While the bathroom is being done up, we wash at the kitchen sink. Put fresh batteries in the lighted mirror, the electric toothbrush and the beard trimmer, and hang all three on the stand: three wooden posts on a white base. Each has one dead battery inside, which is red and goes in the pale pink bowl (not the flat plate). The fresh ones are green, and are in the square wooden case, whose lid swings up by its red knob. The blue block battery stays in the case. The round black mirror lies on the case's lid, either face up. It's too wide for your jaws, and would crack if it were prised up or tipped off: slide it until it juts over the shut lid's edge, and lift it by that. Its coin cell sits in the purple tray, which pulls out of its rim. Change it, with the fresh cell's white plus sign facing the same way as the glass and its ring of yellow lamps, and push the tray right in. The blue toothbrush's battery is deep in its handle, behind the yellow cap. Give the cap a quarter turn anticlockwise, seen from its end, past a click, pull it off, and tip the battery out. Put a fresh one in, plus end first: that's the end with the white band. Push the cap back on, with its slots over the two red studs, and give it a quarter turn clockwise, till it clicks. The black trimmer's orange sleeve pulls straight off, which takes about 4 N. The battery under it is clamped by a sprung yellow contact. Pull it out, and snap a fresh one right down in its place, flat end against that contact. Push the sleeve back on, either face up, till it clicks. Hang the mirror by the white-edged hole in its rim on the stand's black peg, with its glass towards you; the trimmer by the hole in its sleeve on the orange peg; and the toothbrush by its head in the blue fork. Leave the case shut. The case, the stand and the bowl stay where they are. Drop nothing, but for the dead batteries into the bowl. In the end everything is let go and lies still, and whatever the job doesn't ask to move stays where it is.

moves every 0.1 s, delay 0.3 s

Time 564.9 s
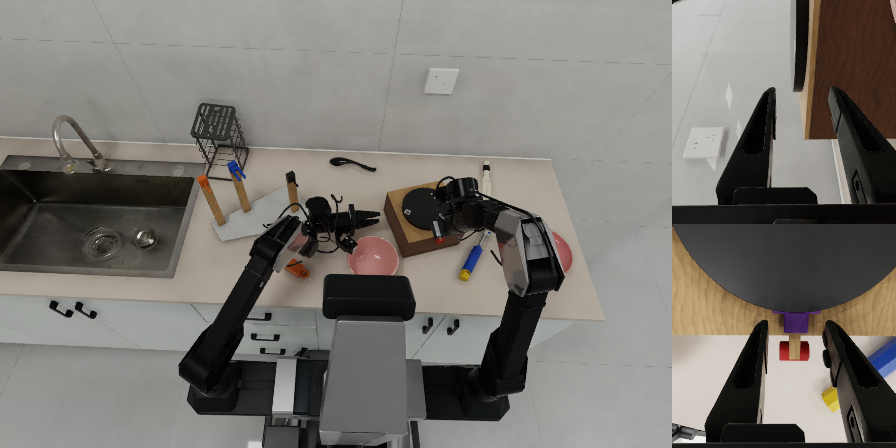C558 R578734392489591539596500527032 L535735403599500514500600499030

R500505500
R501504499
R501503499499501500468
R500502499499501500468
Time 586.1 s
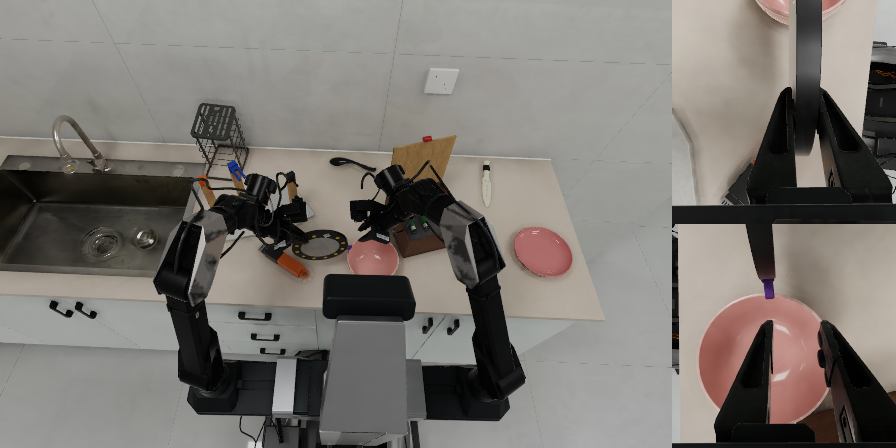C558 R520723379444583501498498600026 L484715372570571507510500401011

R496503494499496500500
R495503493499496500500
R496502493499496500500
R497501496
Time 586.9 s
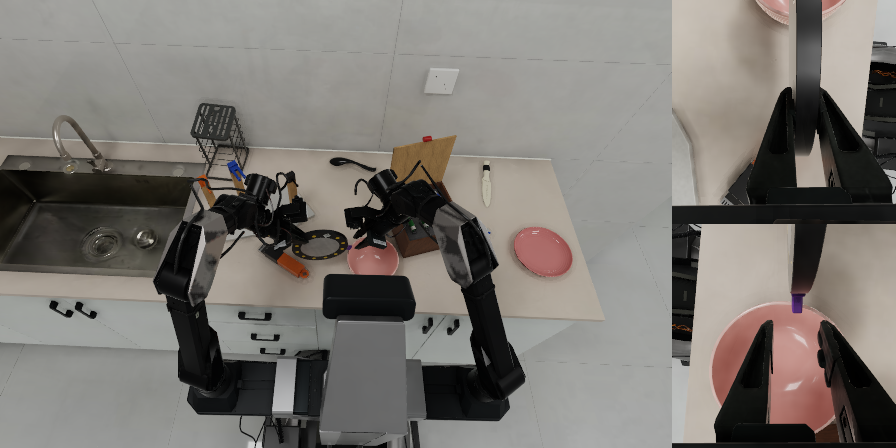C558 R517724375445583495491500600026 L484715372570571507510500401011

hold
hold
hold
R499503500
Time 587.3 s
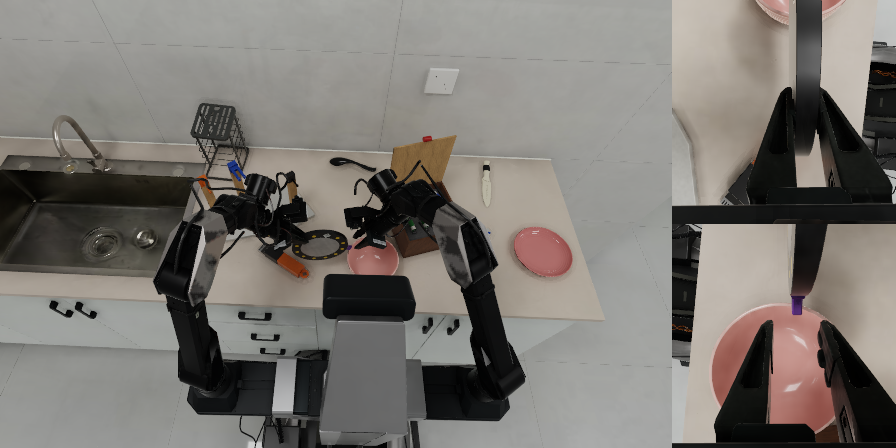C558 R517724375444583494490500599026 L484715372570571507510500401011

R497506500
R493511500
R491516499501500500500
R491517498
R492515498
R495510499
R497507500
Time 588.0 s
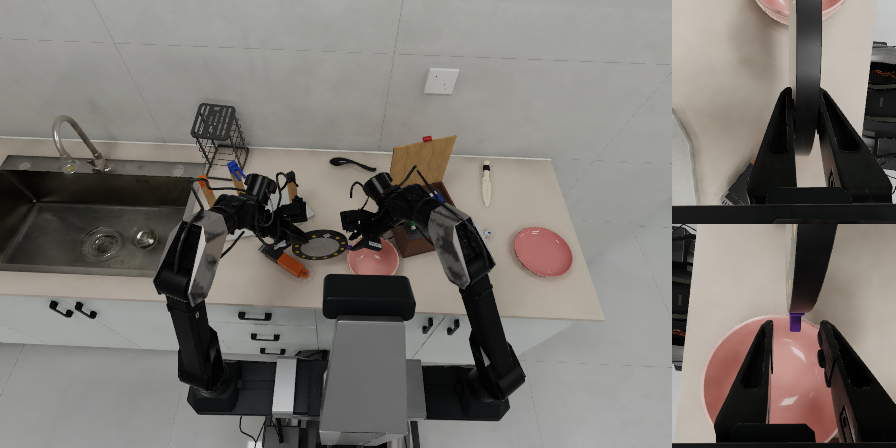C558 R514729375444582495489499599026 L484715372570571507510500401011

R499503501500500500474
R500502501500500500474
R500501501500501499487
R501501501500501499494
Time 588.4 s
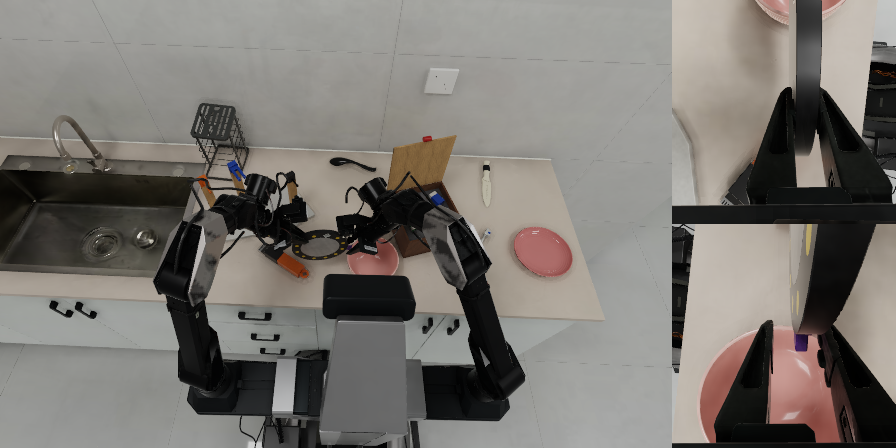C558 R512732374444582494489499599013 L484715372570571507510500401011

R501501500500500500494
R501501500500500500494
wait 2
R503500501
R505499502
R509501502
R513502502
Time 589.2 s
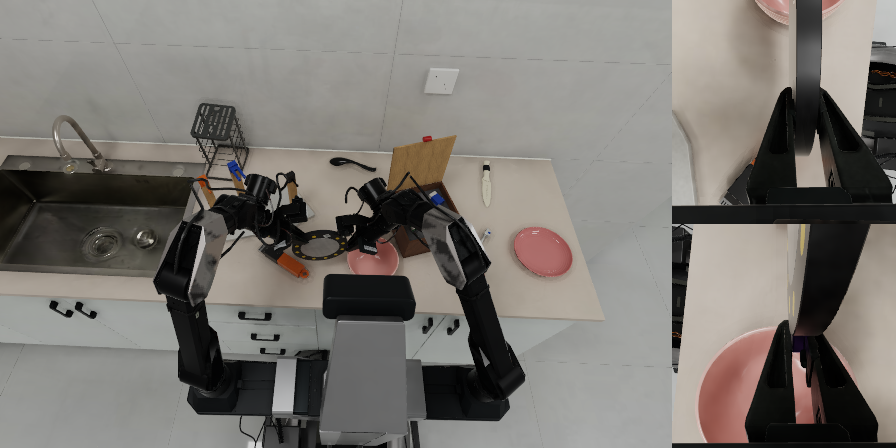C558 R512732374444582494489499599007 L484715372570571507510500401011

R515503502
R516503502
R515504502
R515503502
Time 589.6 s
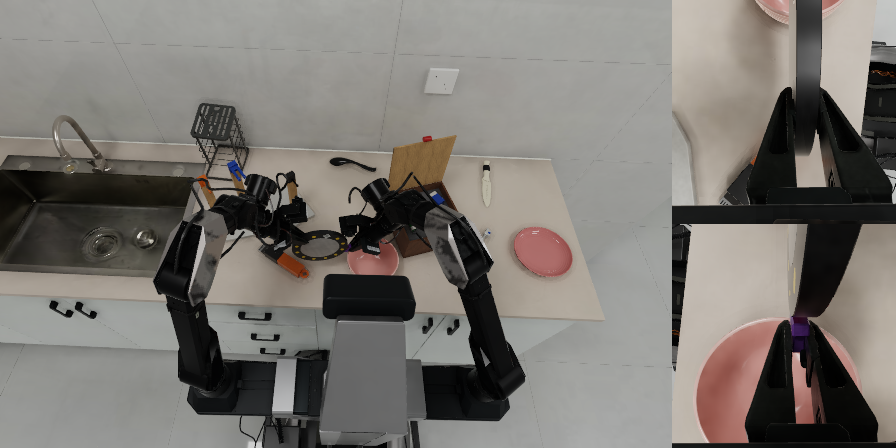C558 R515733375444582494488499599007 L484715372570571507510500401011

R511502501
R508501501
R505500500500501500516
R503500500500501500516
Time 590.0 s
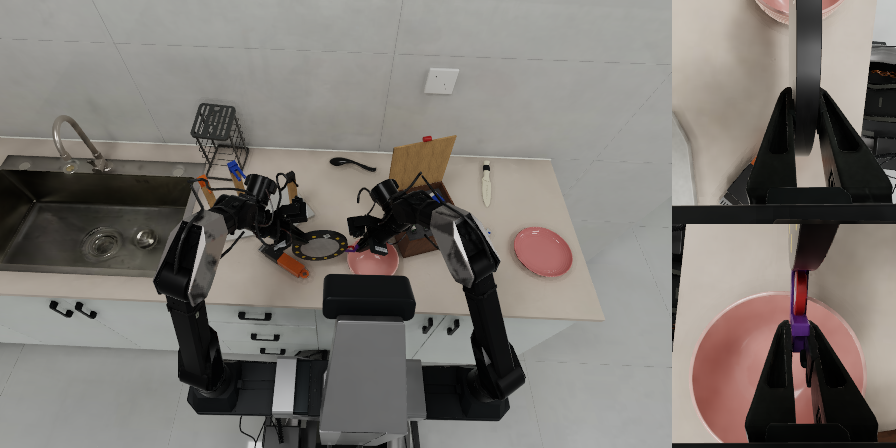C558 R520734375444582494488499599007 L484715372570571507510500401011

R502500501500500500512
R501499502
R501499501
hold
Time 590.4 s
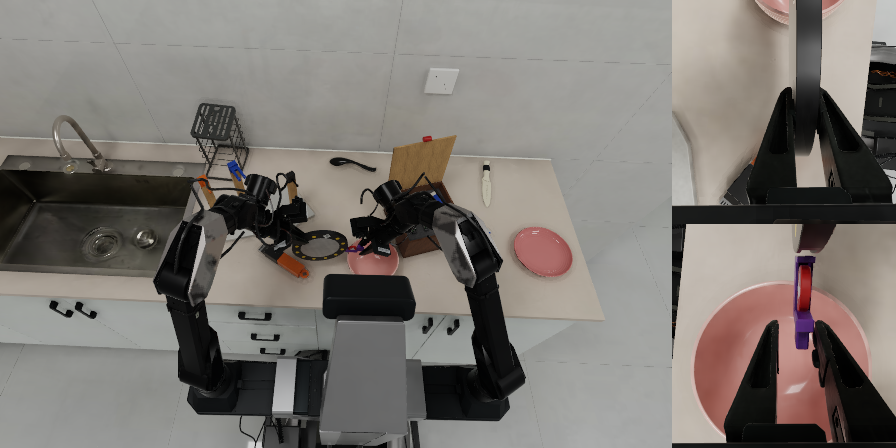C558 R521735375444583494489500599021 L484715372570571507510500401011

hold
R498497500
R496495499
R493491499
R492488499
R491486498
R490486497
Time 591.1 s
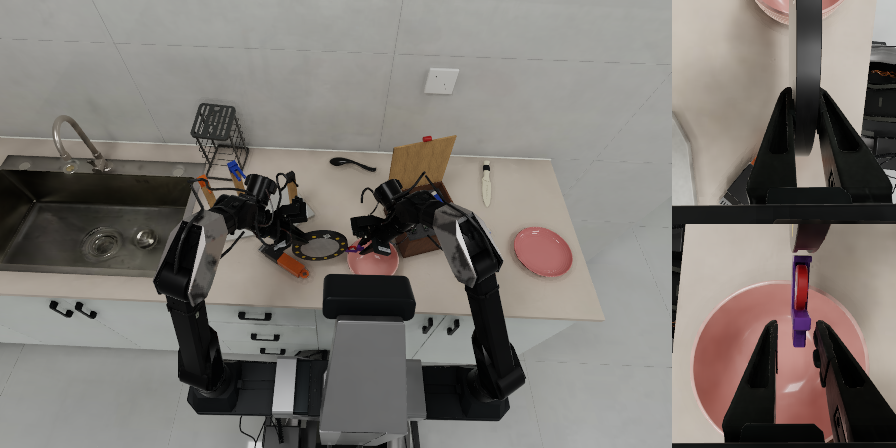C558 R521733375444583494489500599021 L484715372570571507510500401011

R492489498
R494493499
R497498499
hold
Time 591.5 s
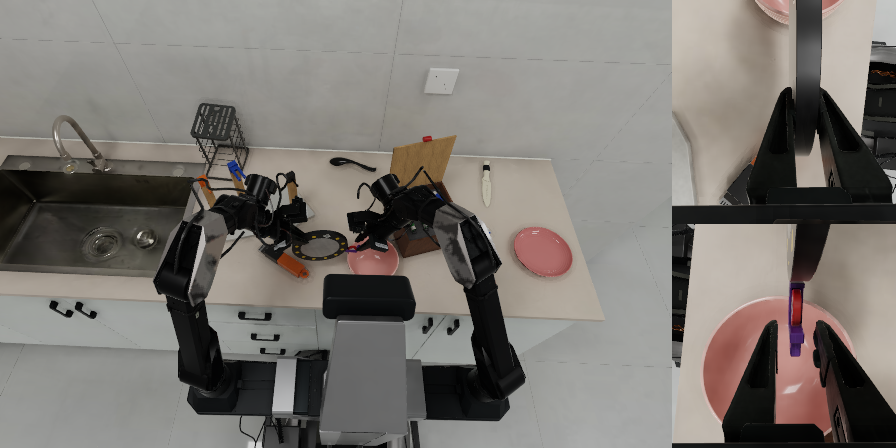C558 R518727375443582495489499599021 L484715372570571507510500401011

hold
hold
hold
hold
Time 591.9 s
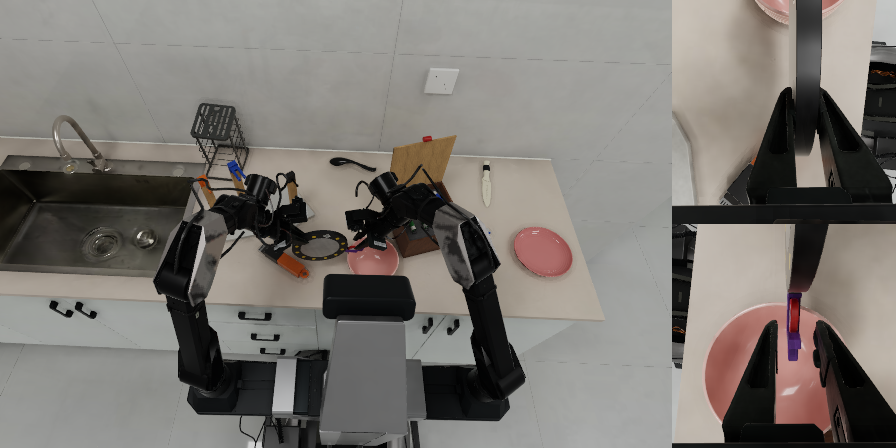C558 R517727375444582495489499599021 L484715372570571507510500401011

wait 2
R499502500
R498504499
R496505499
R495506499500500499500
R495507499
R495506500
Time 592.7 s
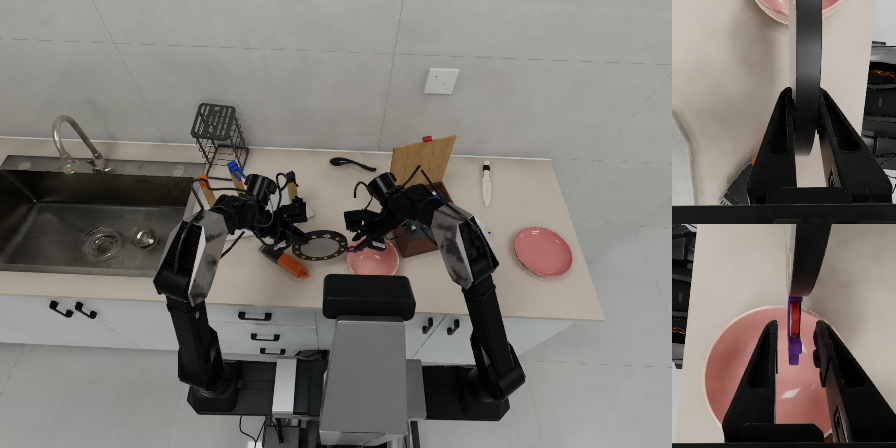C558 R516728375444582495489499599021 L484715372570571507510500401011

R496504500
R498503500500501500478
R499502500500501500478
R500500500500500500491
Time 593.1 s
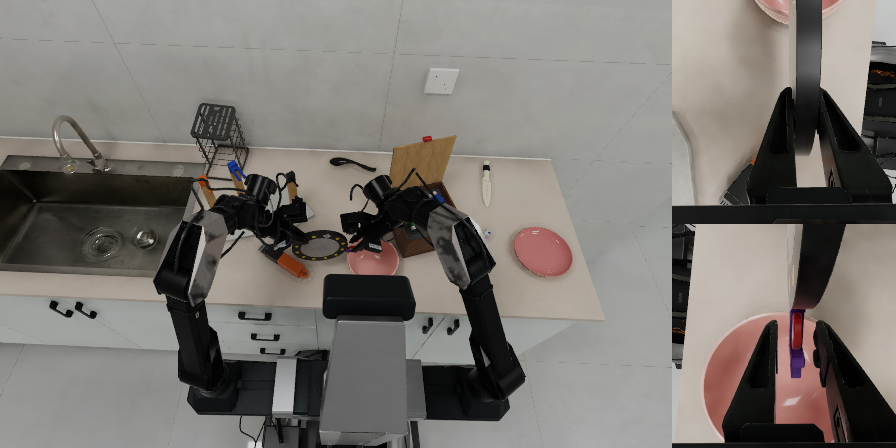C558 R515730375444583495489499599021 L484715372570571507510500401011

hold
hold
hold
hold
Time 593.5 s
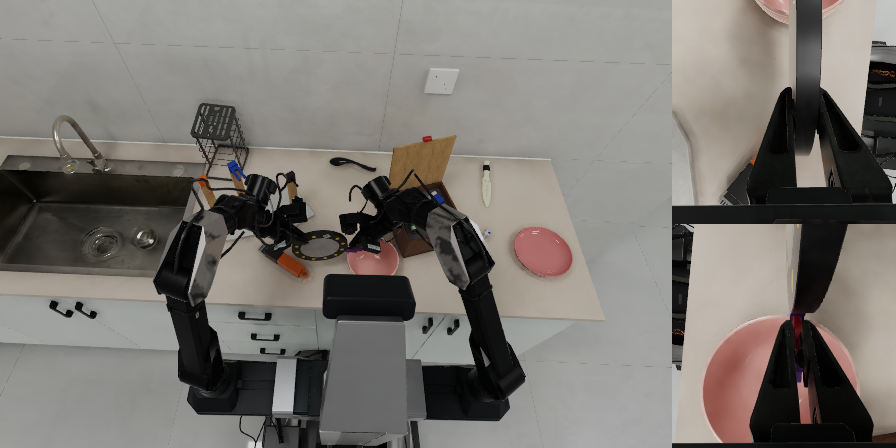C558 R514730375444583495490499599004 L484715372570571507510500401011

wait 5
R502497501
R503493502
R505487501500501500497
R506482501
R509483497499506498497
R511486494498510497497
R514492490498514495497
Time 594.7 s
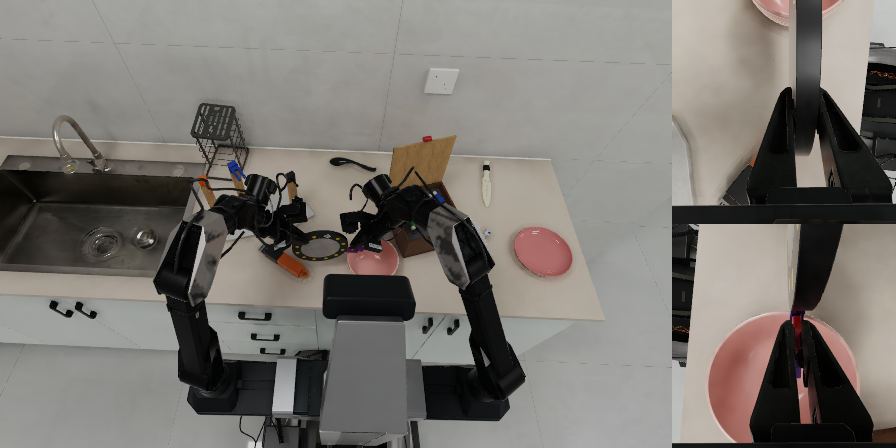C558 R516727374446584494490501599004 L484715371571571506510499400011

R514497488497516494497
R513500490498517494497
R511501493498517495497
R508504497498517496496
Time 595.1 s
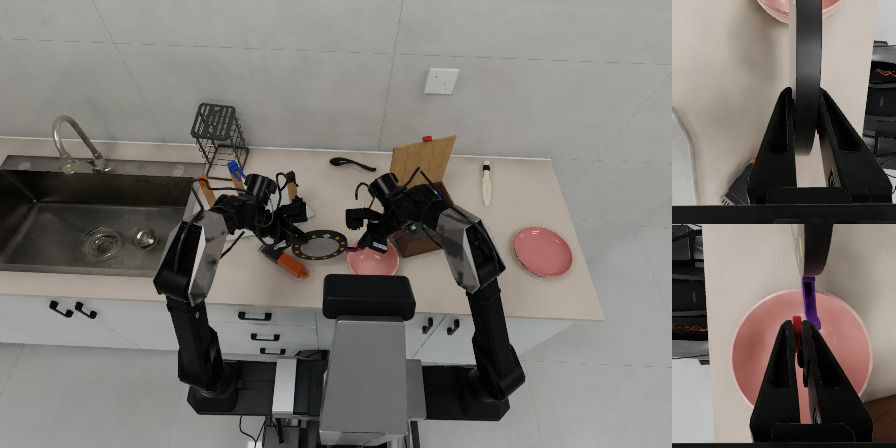C558 R522724371452588500510506599004 L484715372570571508511500401011

R507506502499517496496
R506507503500517496496
R505507503500517496496
R505506503500517497496
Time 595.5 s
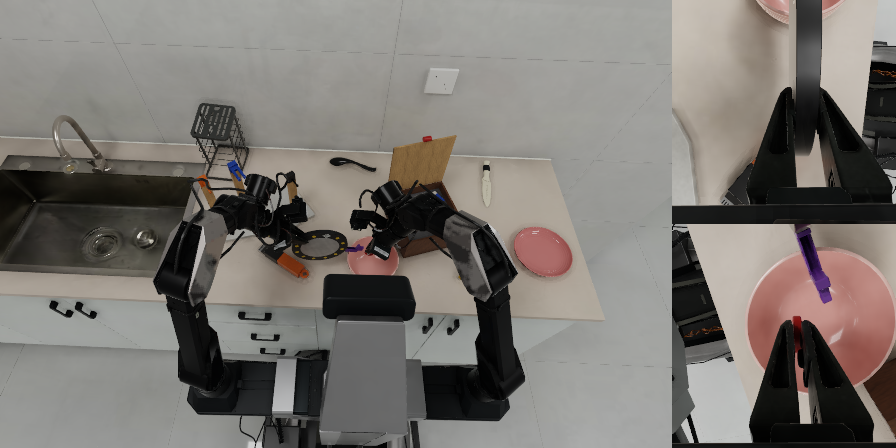C558 R526727370460591508536508593004 L484715372570571507510500401011

R505505504501518498496
R506505504501518498496
R506505504501518498496
R506505504502518499496
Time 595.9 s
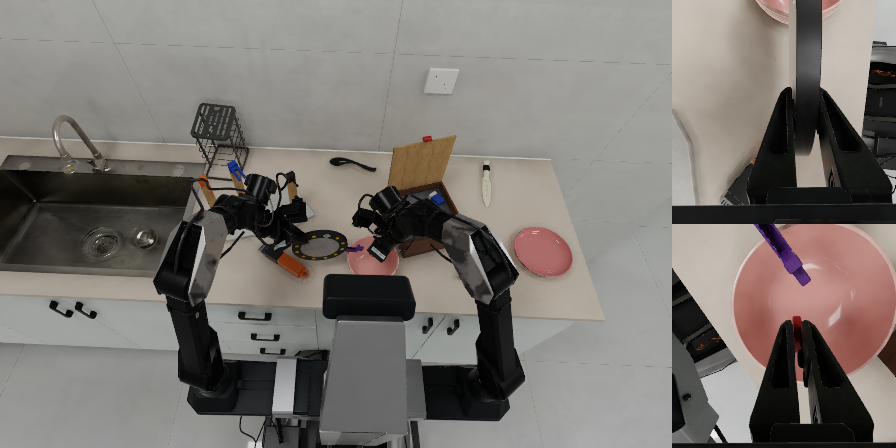C558 R529730371469594516560506580004 L484715372570571507510500401011

R506505503502518499496
R506508501502518500496
R505512500503518500496
R506519497503516500496
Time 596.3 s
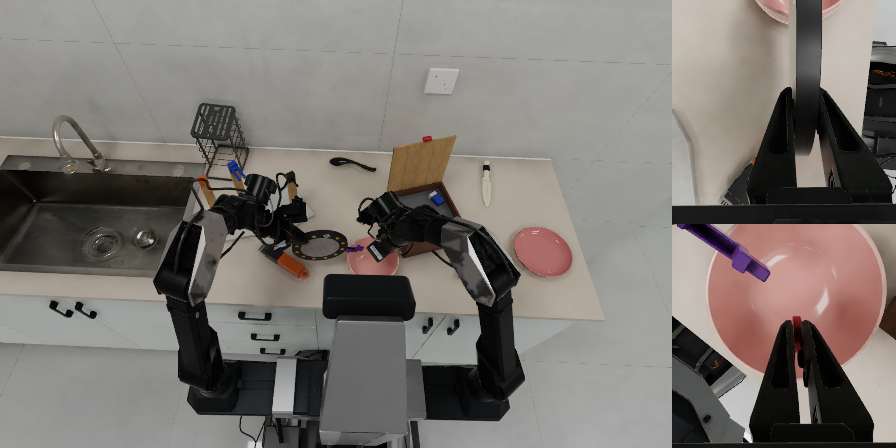C558 R532733373478595524579503561004 L484715372570571507510500401011

R504521496503513500496
R503516496502509500496
R501513498501505500496
R500512500
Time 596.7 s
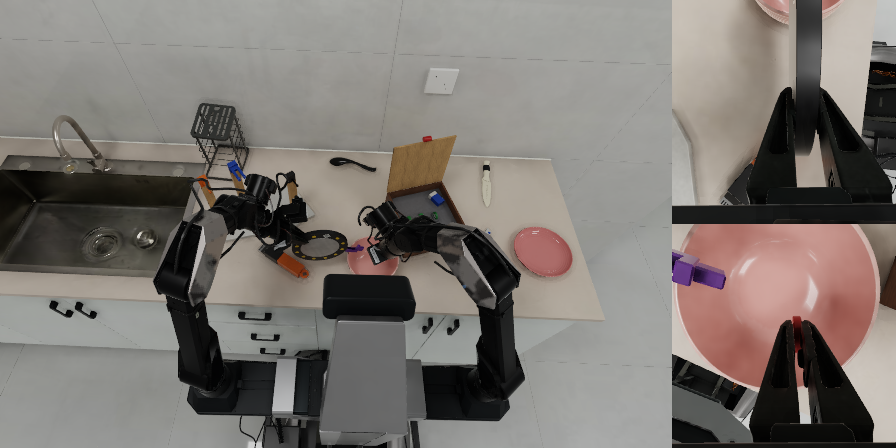C558 R535739372486594532592500540004 L484715372570571507510500401011

R499513500501502501496
R499511500
R500509499500502500496
R499505500
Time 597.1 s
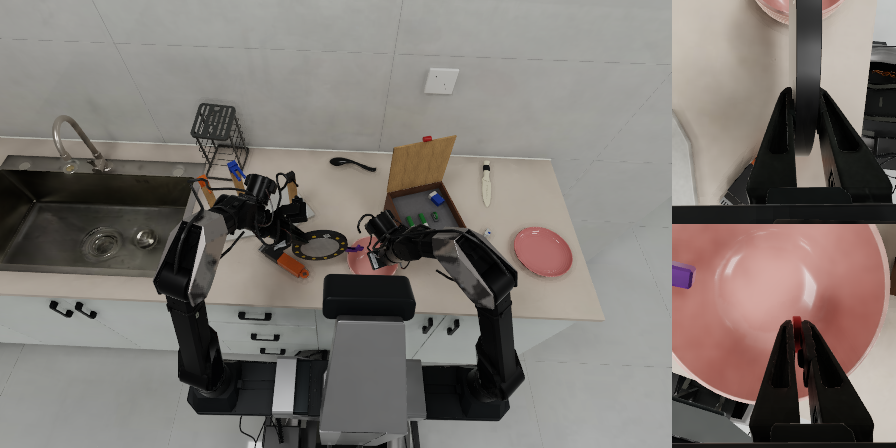C558 R536744372487593534594500535004 L484715372570571507510500401011

R498505500
R498506501
R499508501
R499506501
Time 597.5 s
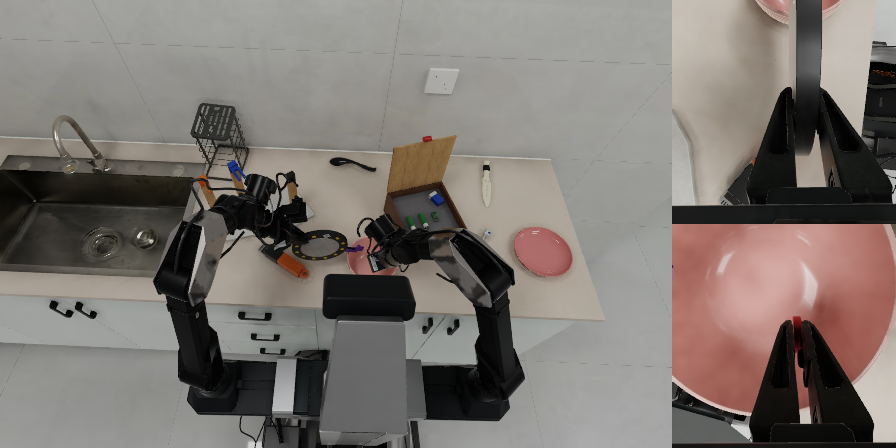C558 R536746371488593534594500534004 L484715372570571507510500401011

R499503501
hold
R498499501
hold
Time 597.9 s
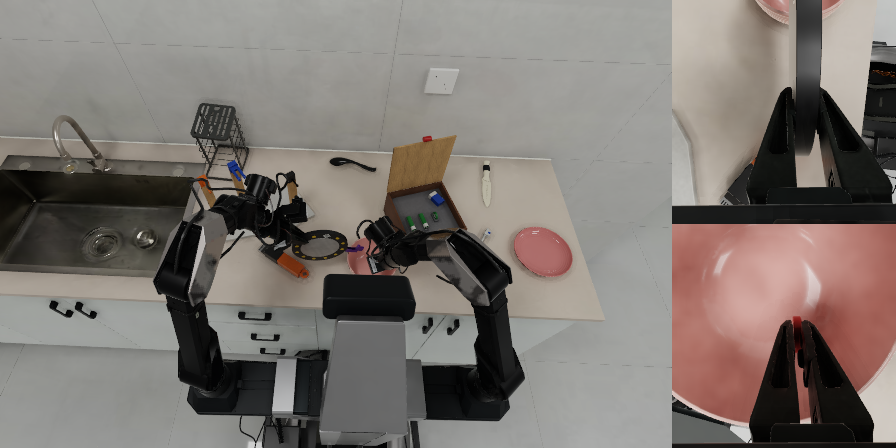C558 R536749371488594533594500534004 L484715372570571507510500401011

hold
R499500500501500501518
R500500500501500501518
R500500499500500500514
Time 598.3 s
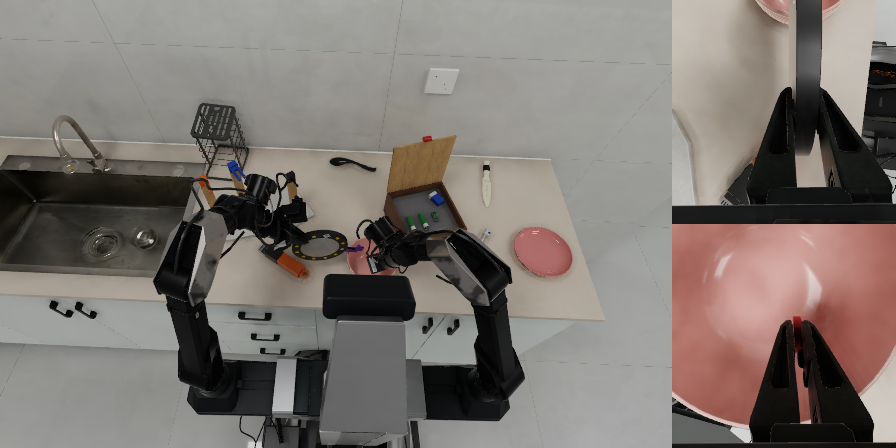C558 R536749372488593534594500534004 L484715372570571507510500401011

hold
hold
hold
hold
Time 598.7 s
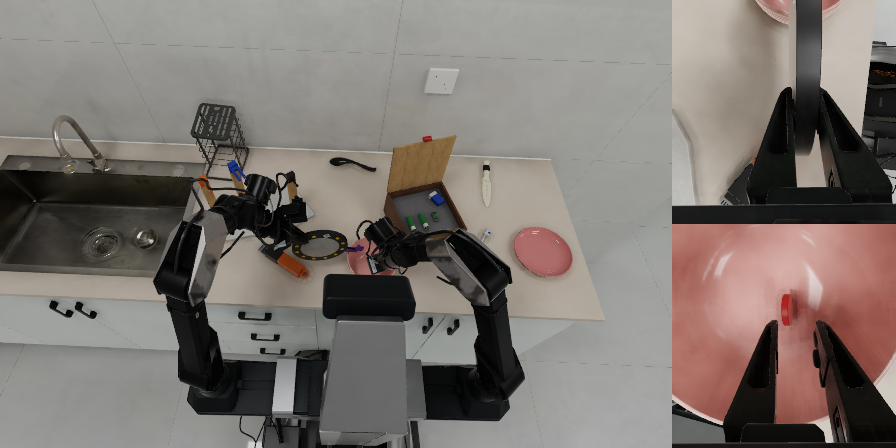C558 R536749371488593534594500534021 L484715372570571507510500401011

hold
hold
R501492502
R501484503
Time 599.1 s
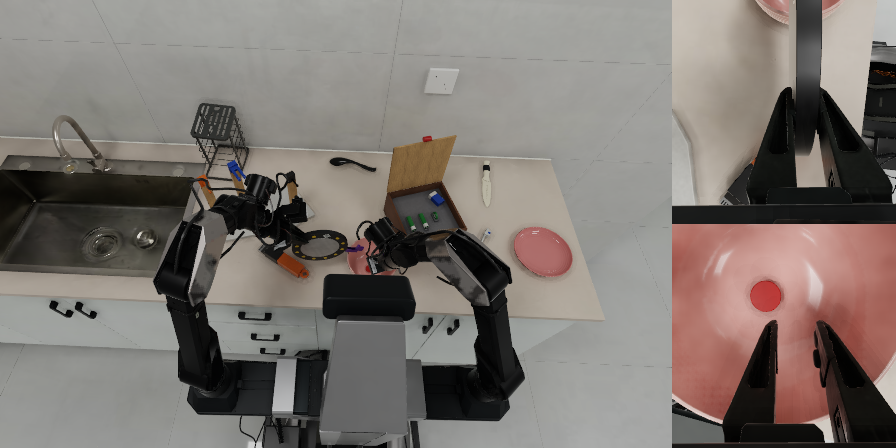C558 R536749371488593534594500534021 L484715372570571507510500401011

R507474509501501501500
R513469513502501502500
R522473519503502502500
R526479522503502503500
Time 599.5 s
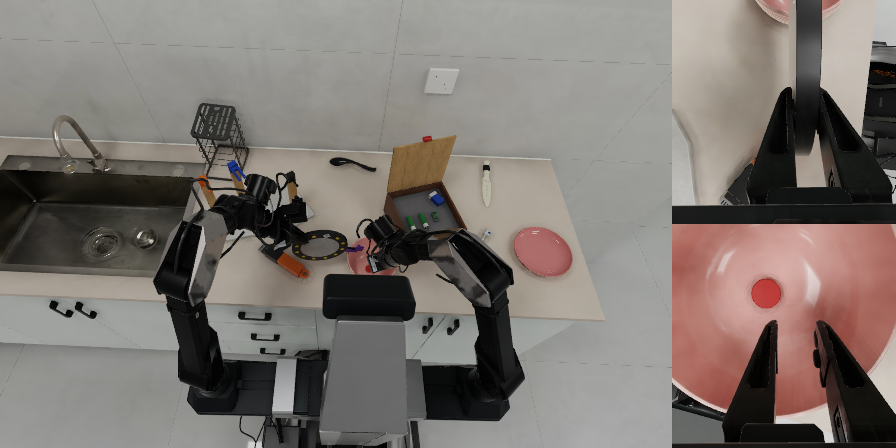C558 R536744372488593534594499534021 L484715372570571507510500401011

R526486520502503502500
R528488520502503501500
R529489521502502501500
R530490521502502502500
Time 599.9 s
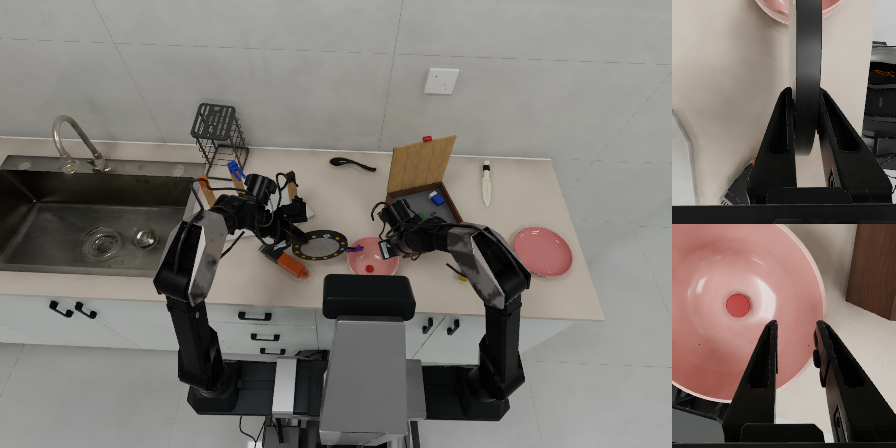C558 R545736379487592538595500531021 L484715372570571507510500401011

R530494523502502501500
R530498524502502501500
R528500524
R528504524500502500500
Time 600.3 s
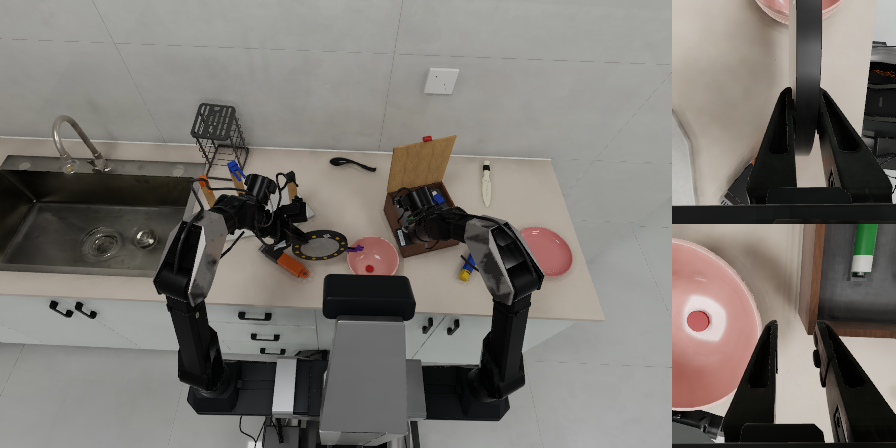C558 R556733387487590540595501530021 L484715372570571507510500401011

R528507526501502500500
R527509524
R517507515
R515505512
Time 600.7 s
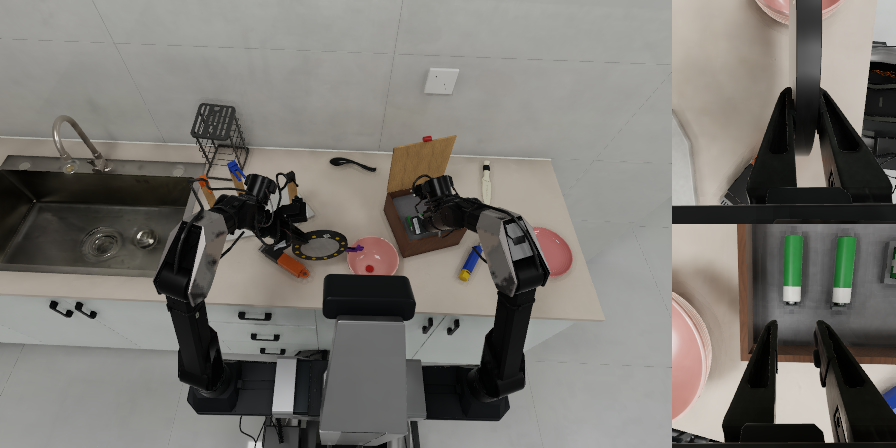C558 R566733396487589543596500528021 L484715372570571507510500401011

R516504512
R516505512501500500500
R515505510
R511504508
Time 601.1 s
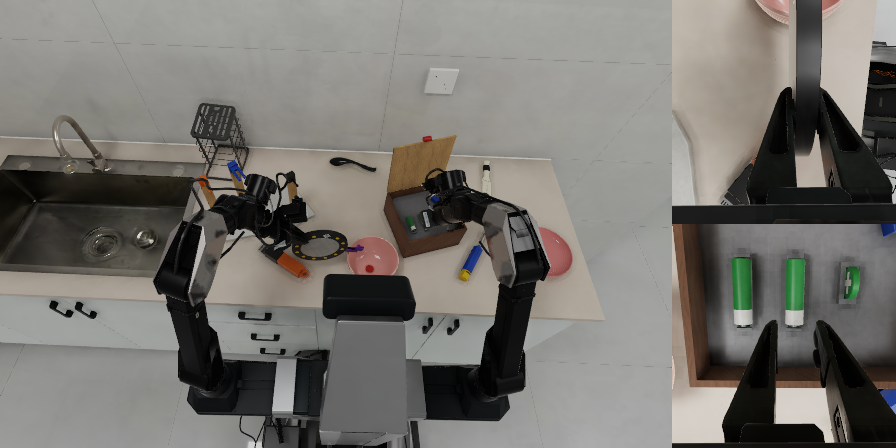C558 R573734401487589543596500528021 L484715372570571507510500401011

R508503507
R508503505
R507503504
R507503504
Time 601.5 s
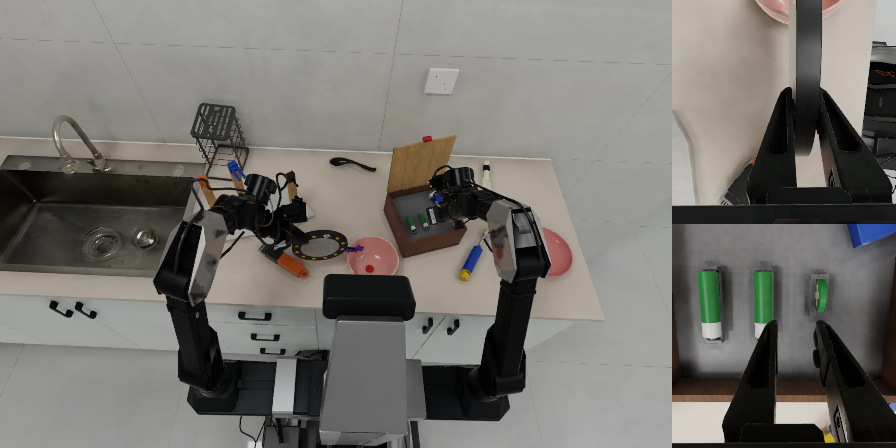C558 R577735405488589545596500527021 L484715372570571507510500401011

R507503505
R506503503
R504503502
R502502500
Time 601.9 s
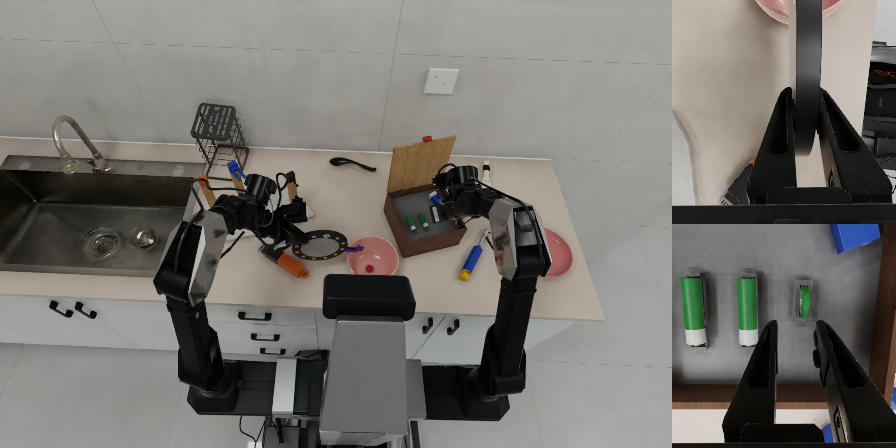C558 R580736406488589544596500527021 L484715372570571507510500401011

hold
hold
R501504501
R501507501
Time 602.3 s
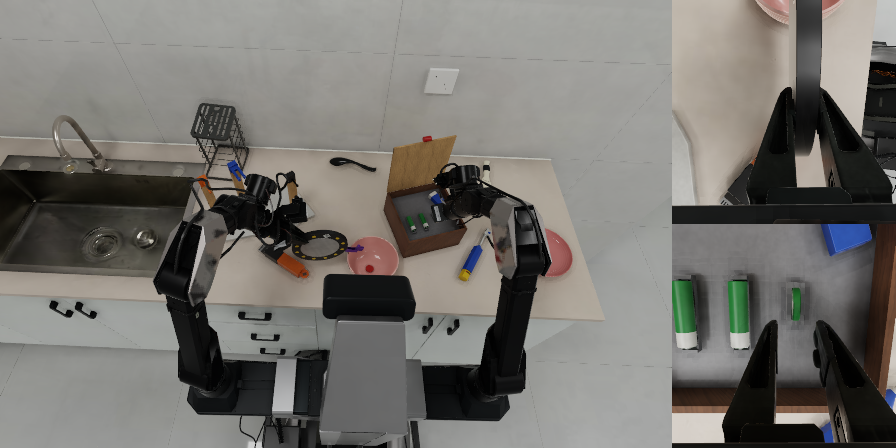C558 R581736407488589544596500527021 L484715372570571507510500401011

R500511503
R500514505
R499515505
R499515504
R499510503
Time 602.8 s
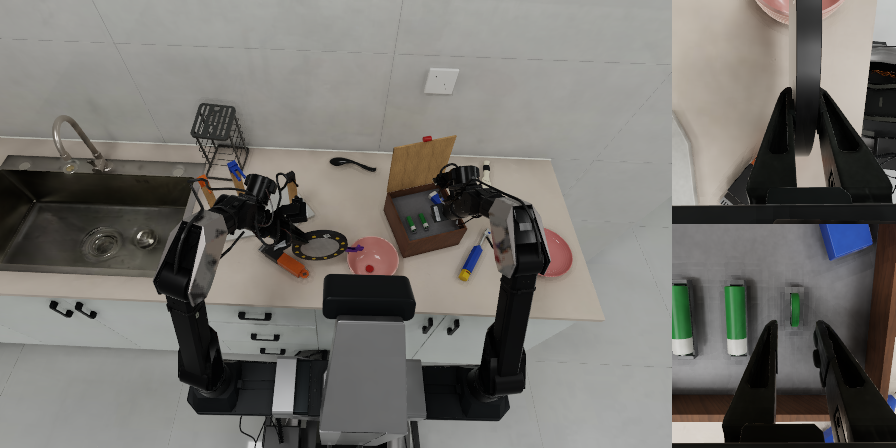C558 R580739408487588545596500527021 L484715372570571507510500401011

R499507503
R499503502501500501478
R499502501501500501478
R500501500500500500490
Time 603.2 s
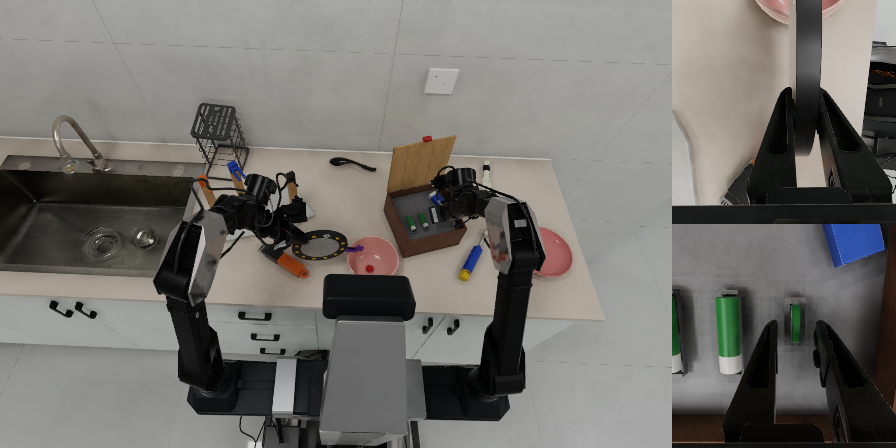C558 R580743409488589544596500527021 L484715372570571507510500401011

hold
hold
hold
hold
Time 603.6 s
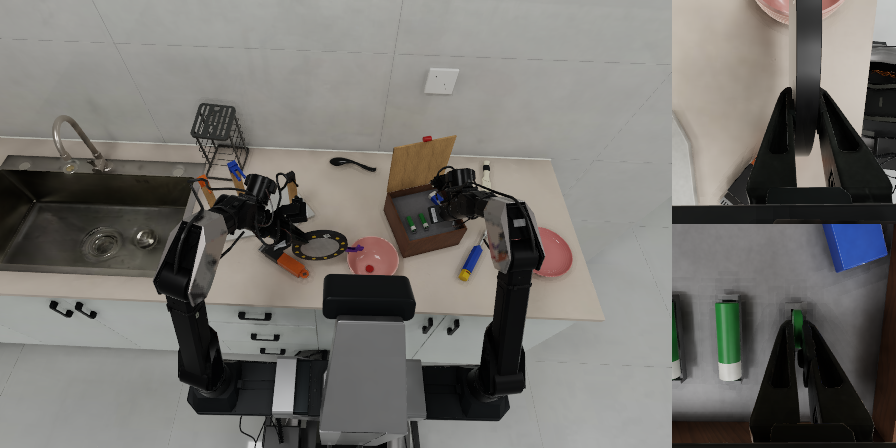C558 R580743410487588545596500527004 L484715372570571507510500401011

hold
R500496499
R500491500
R497482499500499500496
R495474500501498500496
R487472500502493501496
R479476499502488501496
R470486495500484500496
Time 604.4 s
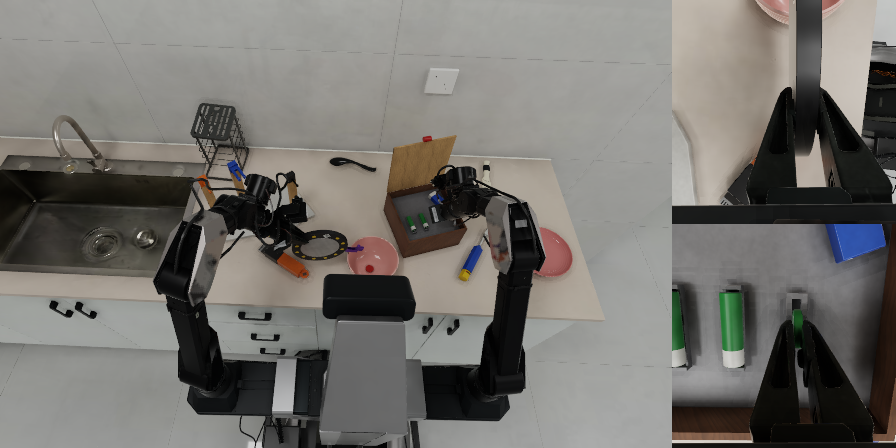C558 R580739408487590543596501527004 L484715372570571507510500401011

R465493493500481500496
R462496491500480500496
R463498489500480500496
R463496488500480501496
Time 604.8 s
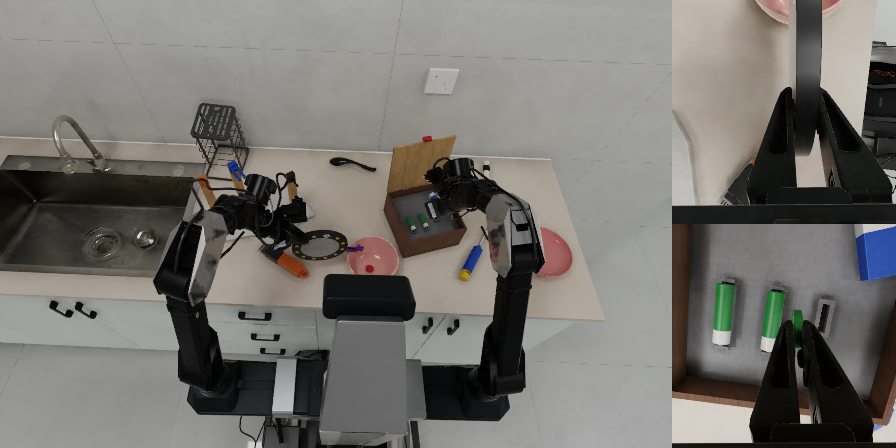C558 R570732407478589540588501547004 L484715372570571507510500401011

R464495487500480501496
R465495487501480501496
R465496485501481502496
R466495483501481502496
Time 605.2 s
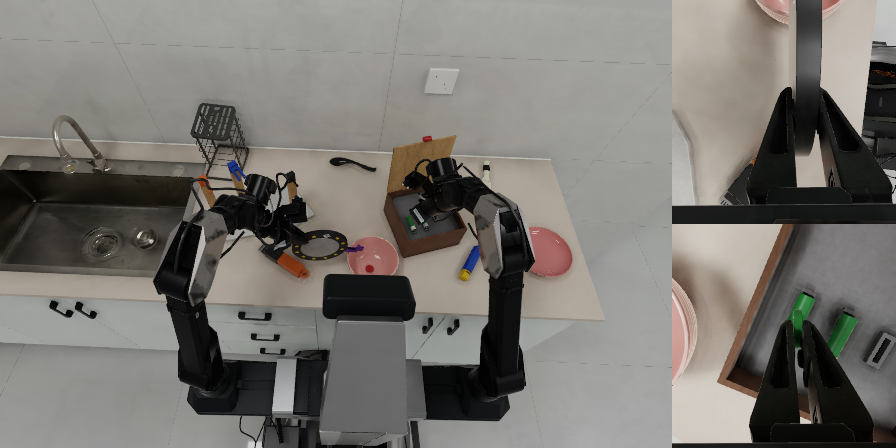C558 R557731402468589531572502570004 L484715372570571507510500401011

R466495482501480502496
R467494482501480502496
R467495481501480502496
R468494479501480503496
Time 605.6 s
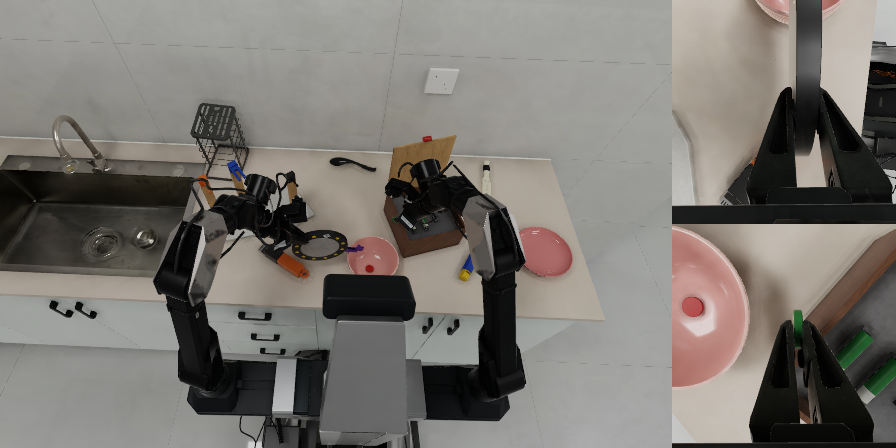C558 R544729395458588522550503586004 L484715372570571507510500401011

R468494478501480503496
R471494478502481503496
R474495480502484503496
R481496484501488502496
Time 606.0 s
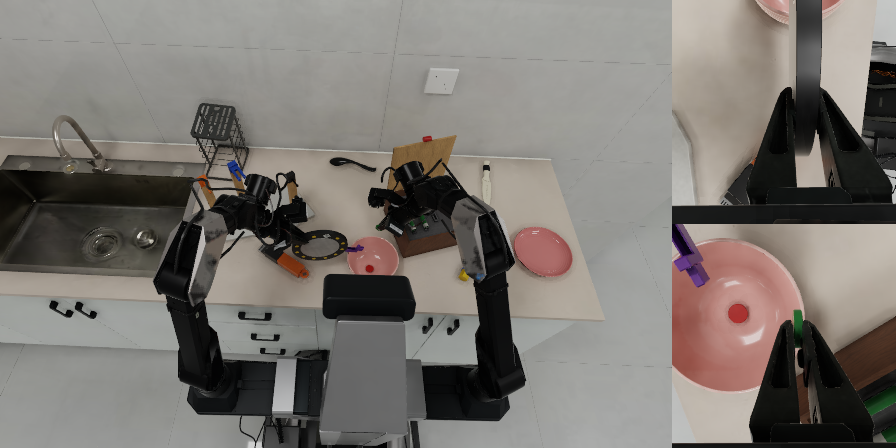C558 R532727387451587509524503597004 L484715372570571507510500401011

R484496488501490502496
R486496490501491502496
R488497490501492502496
R490498492501494502496
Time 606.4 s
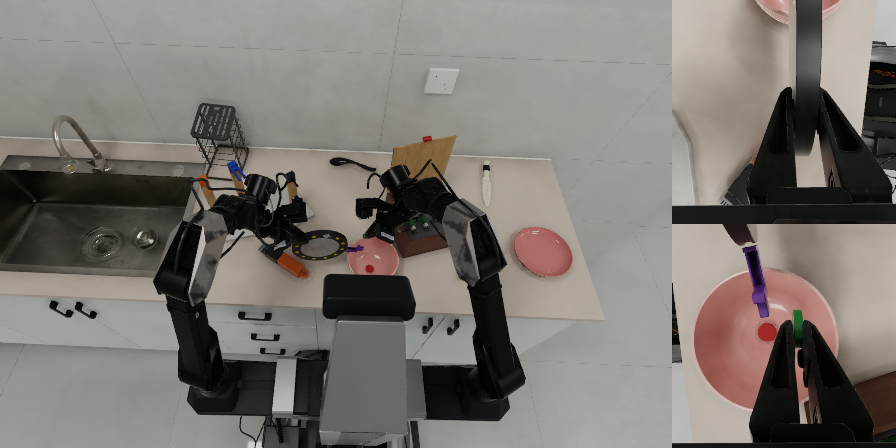C558 R524725380447585501506502600004 L484715372570571507510500401011

R492498494501495501496
R493498495501496501496
R493498495501496502496
R493498495501496502496
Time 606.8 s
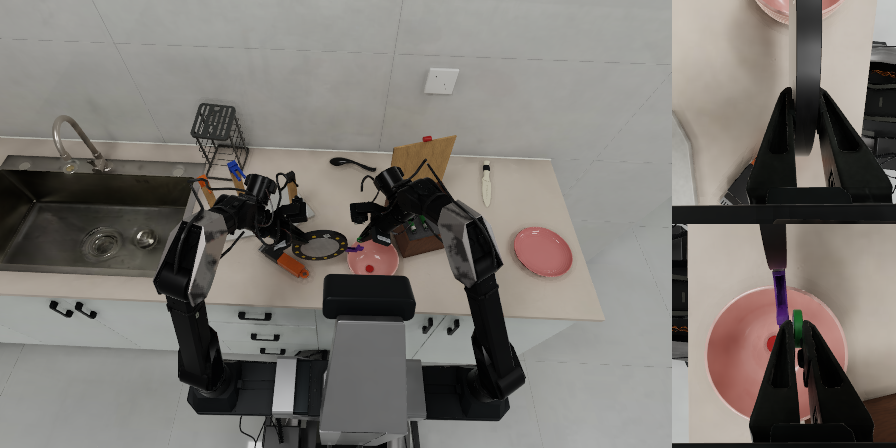C558 R521724377446584497497501600004 L484715372570571507510500401011

R493498495501496501496
R494498496501496501496
R496499498
R498500501
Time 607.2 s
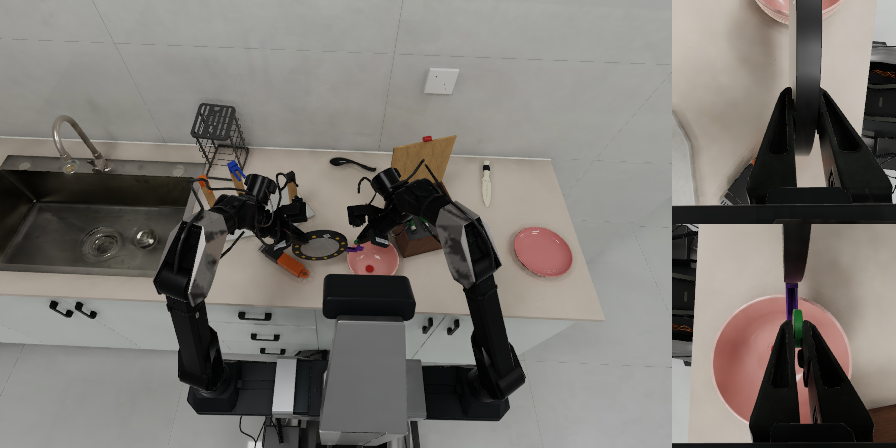C558 R519724375445584495492501600004 L484715372570571507510500401011

hold
hold
hold
R498501501
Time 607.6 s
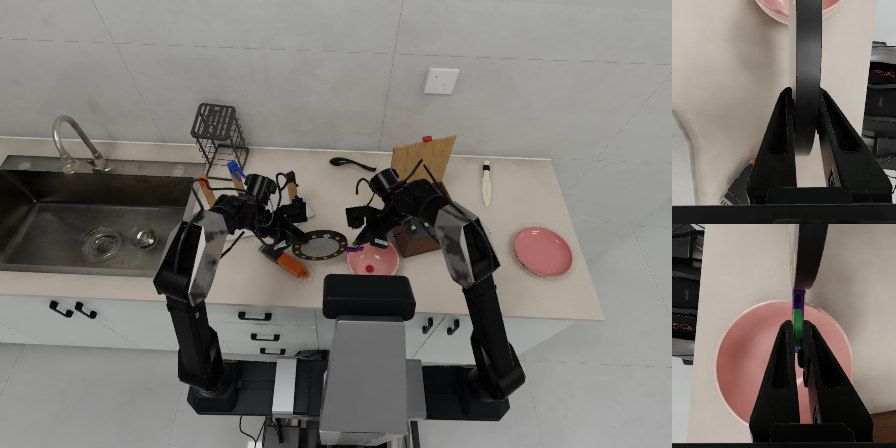C558 R518723374445583494491501600004 L484715372570571507510500401011

R498503501
R498505501
R497507500
R498506500
R498506499
R498507500
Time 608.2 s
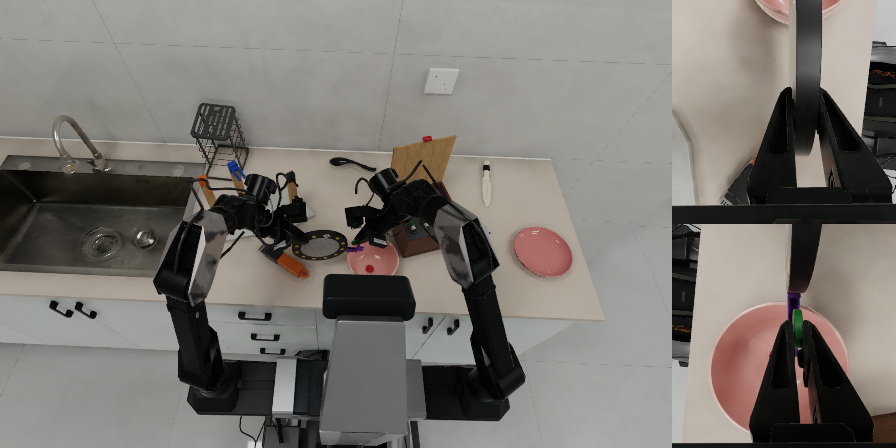C558 R517724375444583495490499600004 L484715372570571507510500401011

R498506499
R499504499
R499503500
R499502500
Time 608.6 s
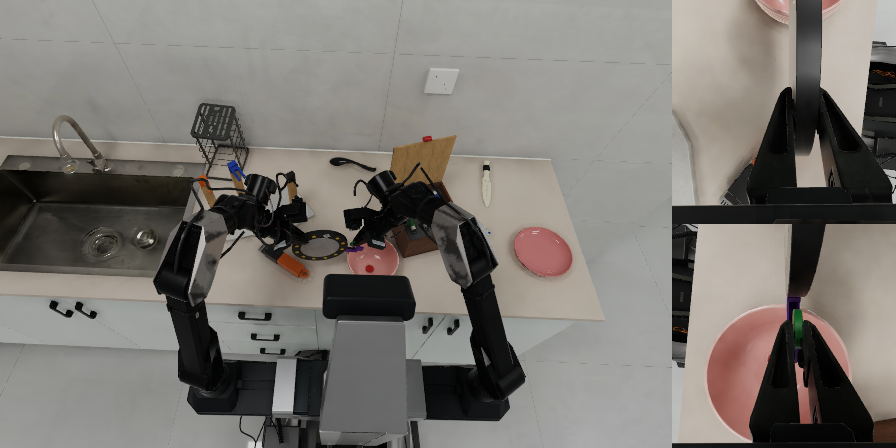C558 R517726375444583495490499599004 L484715372570571507510500401011

hold
hold
hold
hold
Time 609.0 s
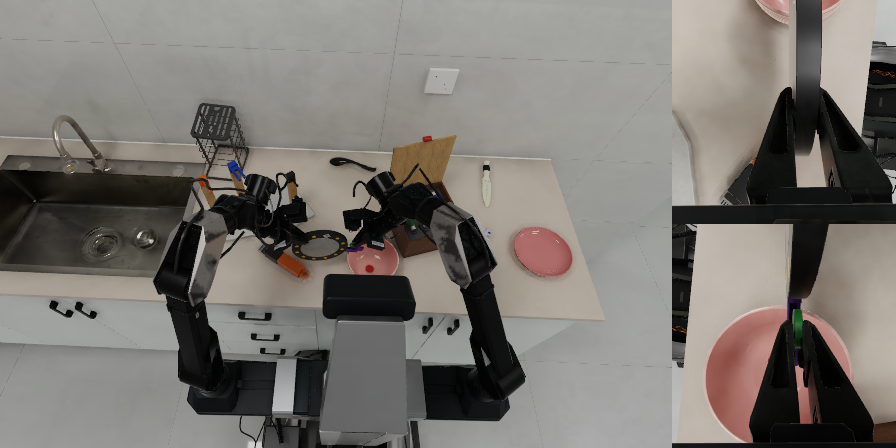C558 R516727375444583495490500599004 L484715372570571507510500401011

R500500499
R500500499
R500501499
R500504500
R499506500
